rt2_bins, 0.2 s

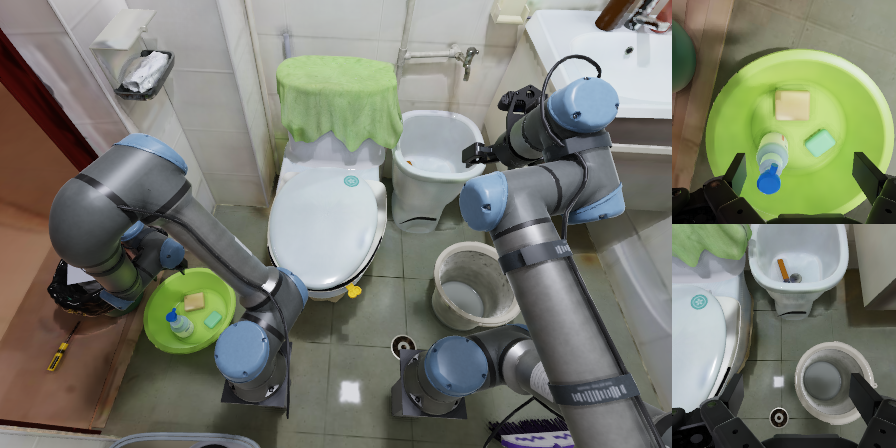R 381 -288 820, 48 1 -88, -1 -100 -1, 87. L 315 623 265, 0 0 -100, 33 -95 0, 88. Camera -179 28 1376, 56 2 -83, 6 -100 2

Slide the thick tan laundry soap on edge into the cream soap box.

0 128 128 128 128 128 128 1 125 126 102 128 128 127 0
